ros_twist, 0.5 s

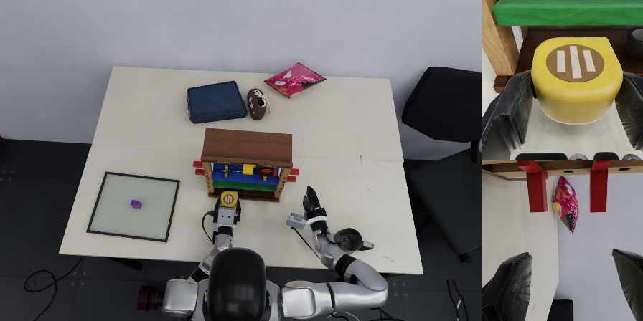R 321 -212 116, 97 21 -13, 13 2 99, 63. L 312 42 42, 98 -4 -20, -4 -100 0, 56. Camera -18 10 1096, 42 -1 -91, 3 -100 2

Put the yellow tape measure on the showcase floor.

right_twist: {linear: {x: 0.000, y: 0.000, z: 0.000}, angular: {x: 0.00, y: 0.00, z: 0.00}}
right_gripper: {position: 0.063}
left_twist: {linear: {x: 0.086, y: -0.010, z: -0.008}, angular: {x: 0.00, y: 0.00, z: 0.00}}
left_gripper: {position: 0.046}
